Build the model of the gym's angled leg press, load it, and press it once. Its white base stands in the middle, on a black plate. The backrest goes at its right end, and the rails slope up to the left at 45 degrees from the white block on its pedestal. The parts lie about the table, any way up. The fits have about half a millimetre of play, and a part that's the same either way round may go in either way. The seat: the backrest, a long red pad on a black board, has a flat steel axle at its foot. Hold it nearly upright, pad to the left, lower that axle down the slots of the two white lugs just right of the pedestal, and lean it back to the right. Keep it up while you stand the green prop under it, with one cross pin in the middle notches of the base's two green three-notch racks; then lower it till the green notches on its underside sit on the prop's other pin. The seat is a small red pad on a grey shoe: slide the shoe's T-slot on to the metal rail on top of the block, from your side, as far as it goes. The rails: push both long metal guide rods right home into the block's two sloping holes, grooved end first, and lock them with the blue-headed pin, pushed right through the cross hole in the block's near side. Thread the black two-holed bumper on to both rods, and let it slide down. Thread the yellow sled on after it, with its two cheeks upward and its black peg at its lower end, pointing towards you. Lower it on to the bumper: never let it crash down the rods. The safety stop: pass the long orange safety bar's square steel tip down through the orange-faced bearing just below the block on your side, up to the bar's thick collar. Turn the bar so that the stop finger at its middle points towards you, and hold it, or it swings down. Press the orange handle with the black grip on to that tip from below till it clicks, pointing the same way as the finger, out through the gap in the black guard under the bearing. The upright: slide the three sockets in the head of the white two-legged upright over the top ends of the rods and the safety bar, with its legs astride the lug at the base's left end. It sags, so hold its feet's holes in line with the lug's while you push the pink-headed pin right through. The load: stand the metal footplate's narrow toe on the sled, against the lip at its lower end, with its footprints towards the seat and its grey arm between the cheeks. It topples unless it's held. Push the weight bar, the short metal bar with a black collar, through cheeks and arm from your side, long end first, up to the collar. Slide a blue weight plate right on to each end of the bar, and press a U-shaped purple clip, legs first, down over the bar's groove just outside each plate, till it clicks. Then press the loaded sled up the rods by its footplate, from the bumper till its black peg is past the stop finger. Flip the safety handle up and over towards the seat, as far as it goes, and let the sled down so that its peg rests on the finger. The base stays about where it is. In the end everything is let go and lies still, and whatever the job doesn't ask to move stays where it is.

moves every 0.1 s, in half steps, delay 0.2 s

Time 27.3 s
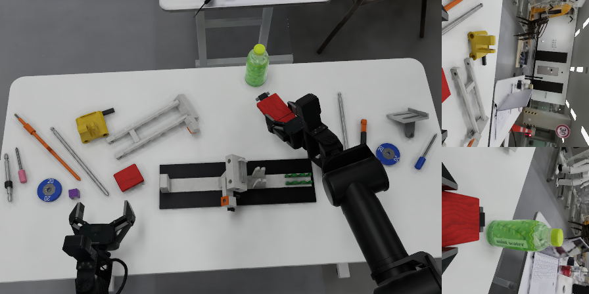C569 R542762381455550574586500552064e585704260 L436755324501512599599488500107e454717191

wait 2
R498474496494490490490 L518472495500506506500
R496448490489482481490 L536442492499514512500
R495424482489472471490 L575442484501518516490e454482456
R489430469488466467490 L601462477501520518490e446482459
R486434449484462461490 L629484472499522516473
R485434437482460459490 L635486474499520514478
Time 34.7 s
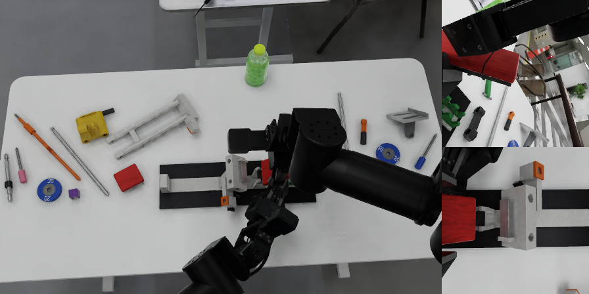C569 R535747337488599500497499600074e598670282 L543757332544524587580534450000e456718229

hold
R502484500
R504470500
R508446502
R510430502
R524432507508486496500
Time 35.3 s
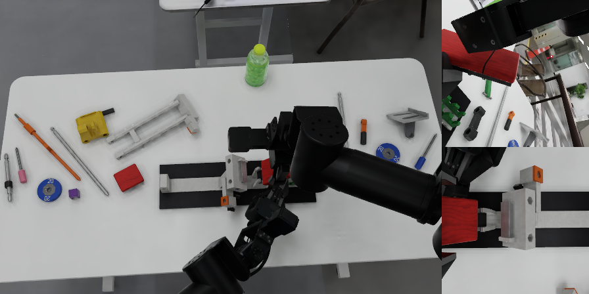C569 R535743336488599500497500600075e599668282 L543757332544524587580534450000e456718229

R536442510514474493500
R553468513519462487500
R559484519523454485500
R569506523523448483490
R573516528525444483490
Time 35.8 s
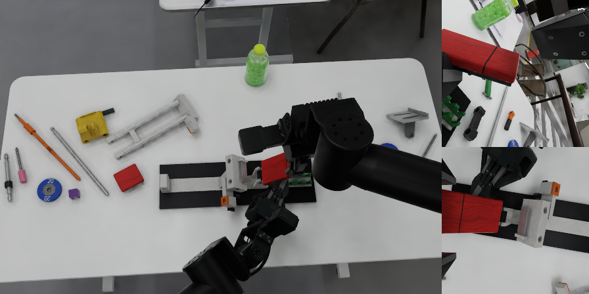C569 R541731338492599506480492598075e606659281 L543757332544524587580534450000e456718229

R575530532525444481485
R572536536525444481490
R566546537525444481487
R564550539525446481491
R558554539523446481487
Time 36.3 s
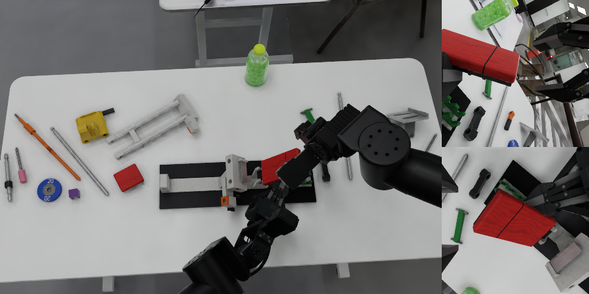C569 R558737347498595530428478566058e618655274 L543757332544524587580534450000e456718229

R554556541523446481491
R550558542523444481487
R540560540523444481491
R534558540525446481494e486524507
R526560535523446481500e482530507
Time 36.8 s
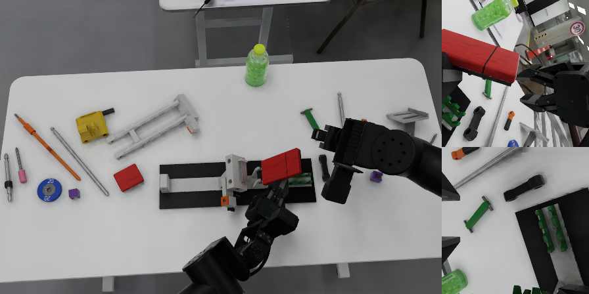C569 R570750358491587549403481515040e618656273 L543757332544524587580534450000e456718229

R517558529519452485500
R509550528519456487500
R503546528515468489500
R499548528508478490500
R495530518504490496500
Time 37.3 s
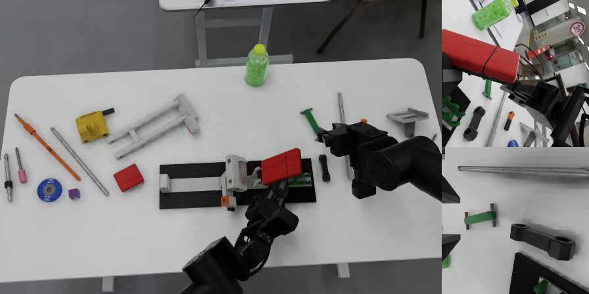C569 R574762367478577559405496469036e613662275 L543757332544524587580534450000e456718229

R500512506
hold
hold
hold
R493516516
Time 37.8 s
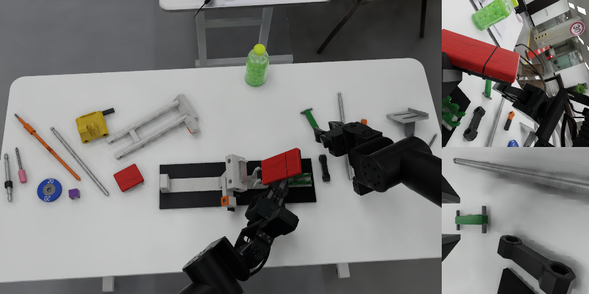C569 R573767370476576560407500462036e608666278 L543757332544524587580534450000e456718229

R489534529
R485538527
R491532520
R493524516
R493518514
R496510508500500500464
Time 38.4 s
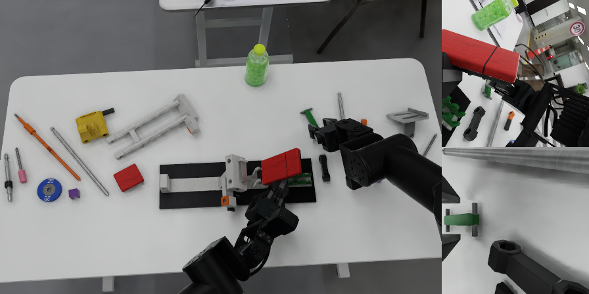C569 R571773375476576560407500462036e599671280 L543757332544524587580534450000e456718229

R500504502500500500464
R500500500498500500476
R500500500500500500487
R500500500500500500487
R500500500500500500487
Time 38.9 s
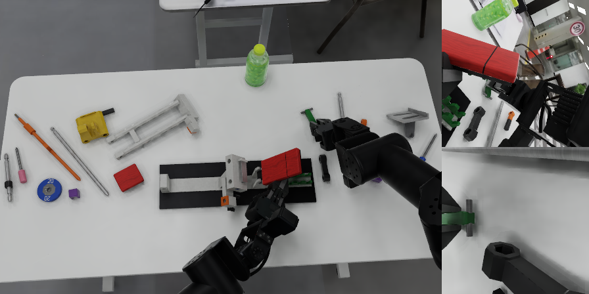C569 R570776377476577560407500462014e595674281 L543757332544524587580534450000e456718229

R502490498
R500480496
R500452494
R498430490
R500446498
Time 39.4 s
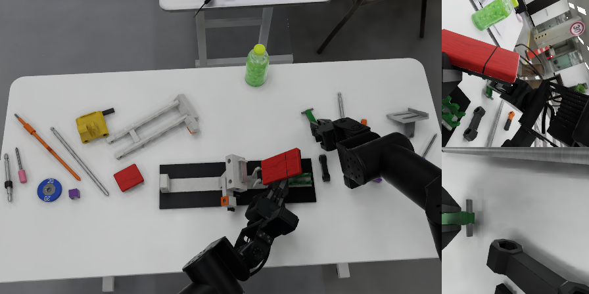C569 R570773375476577559407500463014e598672281 L543757332544524587580534450000e456718229

R498476504
hold
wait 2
R498480496490512506490
R498460492481524511490
R494446494477536519490
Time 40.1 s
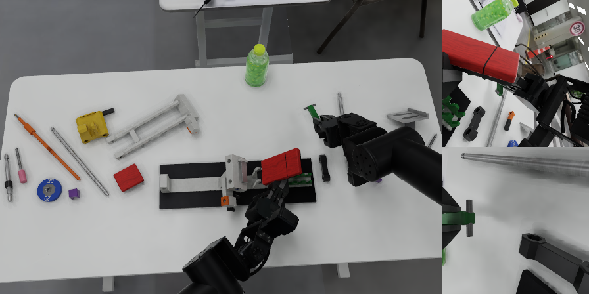C569 R570766374476578558407499464014e604665280 L543757332544524587580534450000e456718229

R495454488471544521490
R491466474467548522490
R491468470467550524490
R492474460465552526490
R490480453463552526490
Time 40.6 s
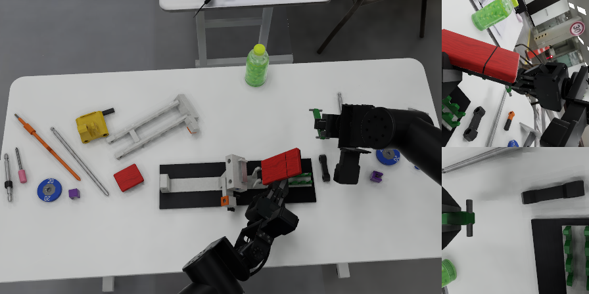C569 R569758369481587546402480498014e606660281 L543757332544524587580534450000e456718229

R487484447463552526490
R485486445463552524490
R485490443463552524490
R483494445463552526490
R483498445463552526490e530526467
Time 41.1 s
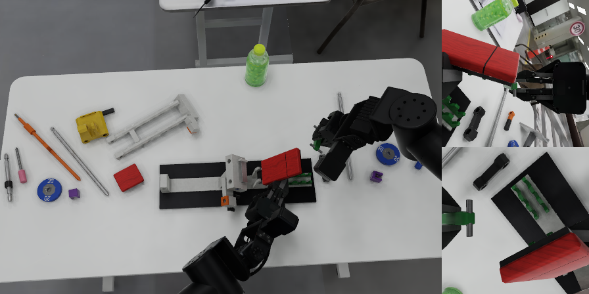C569 R566752357478594524421468551014e612662277 L543757332544524587580534450000e456718229

R481500445463552524490e528526467
R477504447461552526490
R474506453461552524490
R478510465465546520490
R475514471469540521490
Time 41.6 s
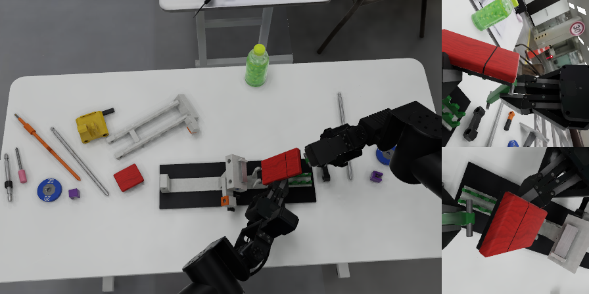C569 R560751342461592504467482593014e618667269 L543757332544524587580534450000e456718229

R473524483477532515490
R467532488484522509490
R474520493492510506490
R492508498
hold
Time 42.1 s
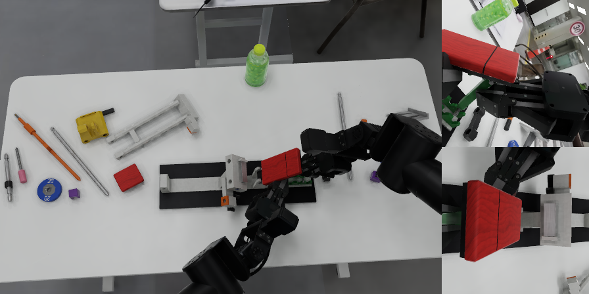C569 R554756337449586498496500600014e618671268 L543757332544524587580534450000e456718229

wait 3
R500506500
R500512500
R500514498
R498514496
R494514496
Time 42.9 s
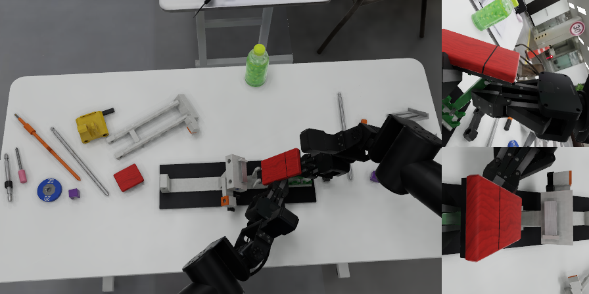C569 R554757337449586499498500600014e617672268 L543757332544524587580534450000e456718229

R496514498
R496514498
R498510498
R498506498
hold
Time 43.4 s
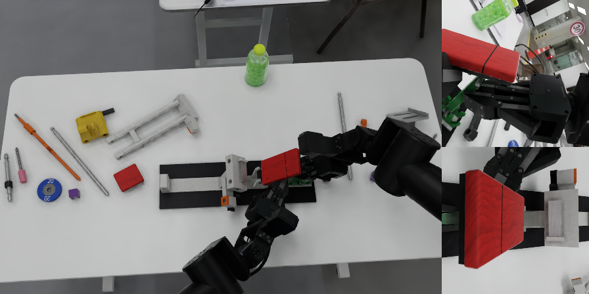C569 R553760337448586498497500600014e616673268 L543757332544524587580534450000e456718229

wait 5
R500504500 L504504500
R498506500 L508508500
R498508500500502498490 L510512500
R498508498 L512512499e497494528
R500504498 L510514498e492492532
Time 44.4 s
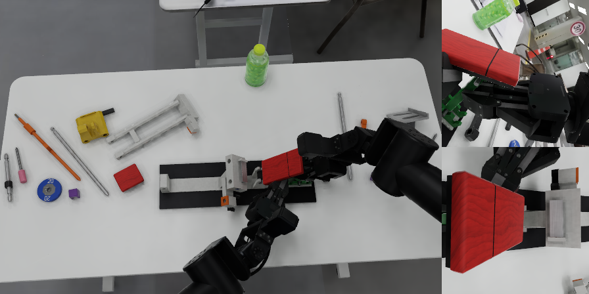C569 R553761337449586499497500600014e615674268 L543758332544524587580534450000e457718229

L508512500
L506514498
L508512496
L510508496e497494520
L508508496e495492524
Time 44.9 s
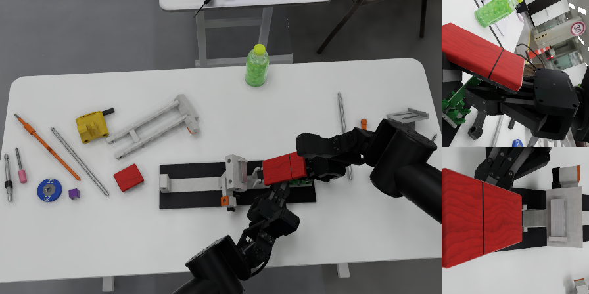C569 R553762337449586499498500600014e615674268 L544761332544524587580534450000e457717234

L504508498
L502510498
L502512498
L506510496
L506506496e499494516
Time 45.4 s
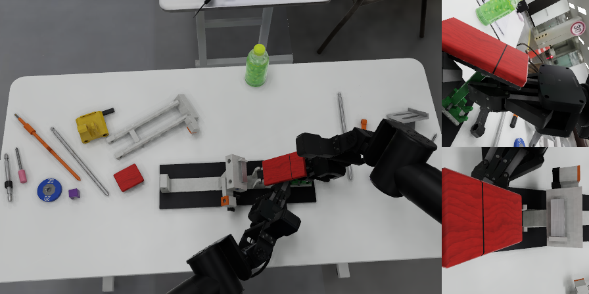C569 R553762337449586499498500600014e615674268 L545763332544524587580534450000e457716236

L506502496e495494516
hold
hold
L500504498
hold
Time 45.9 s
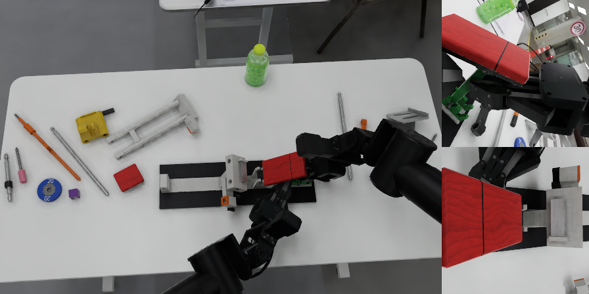C569 R553762337449586499498500600014e615674268 L546764332544524587580534450000e457715239

hold
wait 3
R500502500500500496490
R498500500500500494490
R502500500500500502490
R506500498500500510490
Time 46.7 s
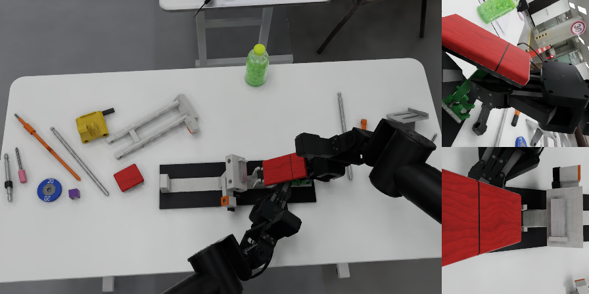C569 R553762337450587499498500600014e615674269 L545764332544524587580534450000e457715239

R504500498498500506490
R502500498498500496490
hold
hold
hold
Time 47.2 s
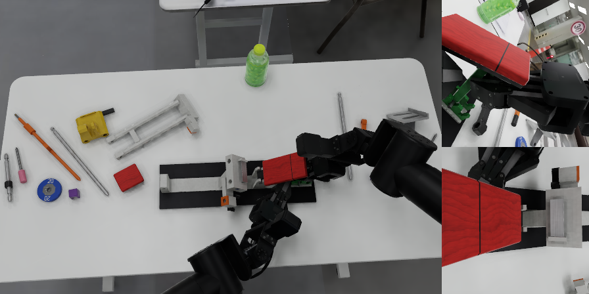C569 R552762337449586499498500600014e615674268 L545764332544524587580534450000e457715239

hold
R502500500500500500514
R502500500500500500512
R502500500500500500510
R500496504
R498496504
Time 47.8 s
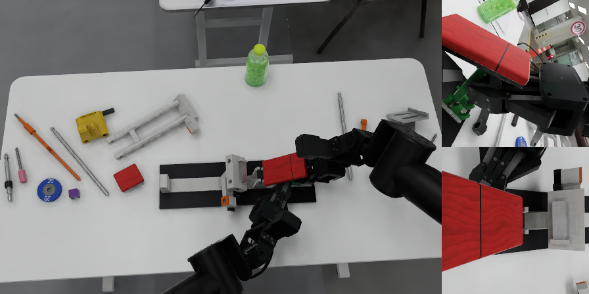C569 R553762336450586498497501600024e615674269 L545764332544524587580534450000e457715239

R498496504
R498496504
R498496502
hold
hold
hold
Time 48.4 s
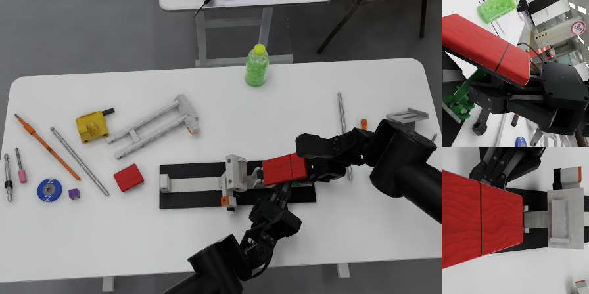C569 R553762337450586499498500600024e615674269 L545764332544524587580534450000e457715239

hold
R508488500 L495496486
R516476501 L487492473
R528454503 L476488451
R534440502 L469486438
R522458503 L459468436492490498500
R508486502 L451452444486478493500e446504457
